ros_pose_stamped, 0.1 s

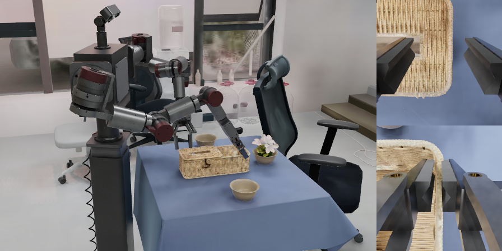R 586 -43 93, 49 19 -85, 37 -93 0, 7. L 315 -78 132, 11 -29 -95, -93 -36 0, 51. Camera 517 -1773 857, -10 93 -34, 99 11 0
right_pose: {position: {x: 0.5856, y: -0.0435, z: 0.0928}, orientation: {x: -0.946, y: -0.179, z: -0.267, w: 0.050}}
right_gripper: {position: 0.0068}
left_pose: {position: {x: 0.3146, y: -0.0777, z: 0.1318}, orientation: {x: 0.814, y: -0.559, z: 0.128, w: 0.090}}
left_gripper: {position: 0.0508}

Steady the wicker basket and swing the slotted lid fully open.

right_gripper: {position: 0.0000}
left_pose: {position: {x: 0.3160, y: -0.0768, z: 0.1168}, orientation: {x: 0.812, y: -0.561, z: 0.132, w: 0.089}}
left_gripper: {position: 0.0519}
